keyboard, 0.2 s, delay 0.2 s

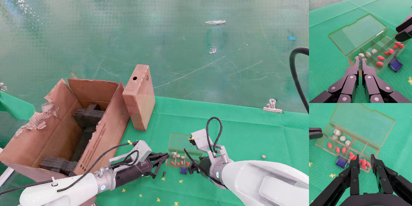R 75 680 296, -16 85 51, 96 0 29, 23. L -41 685 324, 70 52 50, 58 0 -82, 4. Camera 725, -9 75 66, 99 12 0

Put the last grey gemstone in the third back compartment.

R> d26 r2 w1 k1 e2 l1 L> x1
